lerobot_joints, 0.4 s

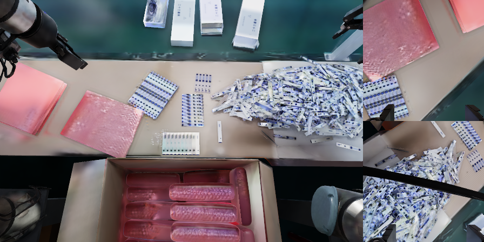R joints 78 -103 110 -99 -74 28, 434 -423 290, 9 26 -96, 63 73 26, 88. L joints 42 -100 113 -116 -84 1, 432 305 266, 23 -9 -97, 73 67 11, 88. Camera 73 3 745, 33 1 -94, 1 -100 -1
{"right_j1.pos": 78.0, "right_j2.pos": -103.0, "right_j3.pos": 109.8, "right_j4.pos": -98.6, "right_j5.pos": -74.3, "right_j6.pos": 28.1, "right_grip.pos": 100, "left_j1.pos": 42.1, "left_j2.pos": -100.0, "left_j3.pos": 113.2, "left_j4.pos": -116.2, "left_j5.pos": -84.0, "left_j6.pos": 1.3, "left_grip.pos": 100}

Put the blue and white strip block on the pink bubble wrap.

{"right_j1.pos": 82.2, "right_j2.pos": -91.2, "right_j3.pos": 109.8, "right_j4.pos": -101.8, "right_j5.pos": -62.0, "right_j6.pos": 51.9, "right_grip.pos": 100, "left_j1.pos": 36.1, "left_j2.pos": -77.2, "left_j3.pos": 98.4, "left_j4.pos": -117.0, "left_j5.pos": -88.2, "left_j6.pos": 23.9, "left_grip.pos": 100}
